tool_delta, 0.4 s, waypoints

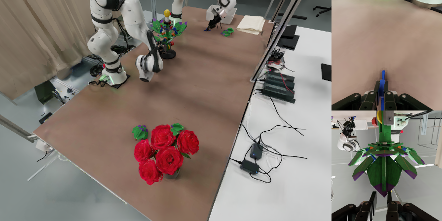R -65 633 1126, 29 -24 92, -95 0 30, 23. L 451 847 1781, -65 75 -8, -14 -2 99, 9. Camera 866, -2 80 60, 100 3 0

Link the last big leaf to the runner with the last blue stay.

R482491481482496475501 L503501505499502501491
